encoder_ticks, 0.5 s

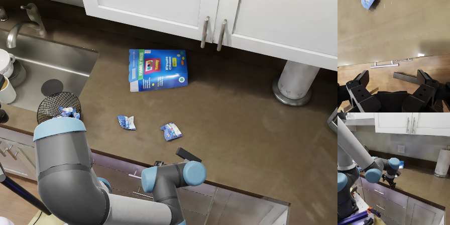R joints -224 -91 145 -132 -66 -53, 356 -19 27, 13 43 -89, 13 -90 -42, 85. Camera -84 -296 1371, 43 27 -86, 53 -85 0
-503,1016,3702,547,1295,1447,85

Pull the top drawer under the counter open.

-584,1120,3845,359,1396,1164,85
